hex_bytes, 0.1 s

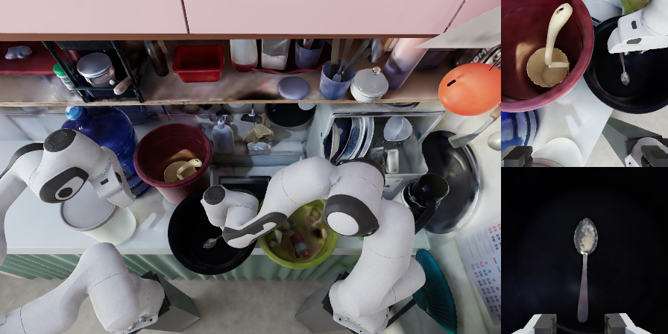R -104 1115 388, 2 100 -1, -59 2 81, 34. L -388 827 424, 18 98 10, 50 0 -87, 78. Camera 1233, 0 86 51, 100 0 0

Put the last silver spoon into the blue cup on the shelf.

80C7FC82480780E8098BE800800800800800800000
